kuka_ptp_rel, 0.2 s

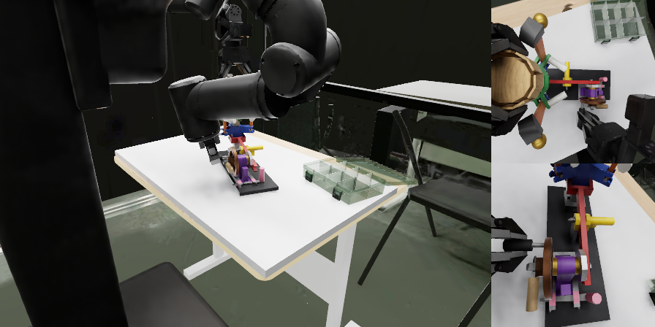R joints 155 -143 -73 -120 -92 -41 -64, 170 -14 74, 38 24 -89, -34 -86 -38, 17. L joints 106 135 86 -132 13 61 -57, 315 68 234, -8 -21 -97, -93 37 0, 68. Camera -279 -695 402, 59 71 -40, 77 -64 0

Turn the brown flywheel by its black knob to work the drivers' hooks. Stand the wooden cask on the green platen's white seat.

R: GRIP(0.0)
L: PTP_REL {A1 1.17, A2 -0.23, A3 -0.53, A4 0.99, A5 -0.79, A6 -1.21, A7 0.79}
L: GRIP(27.3)
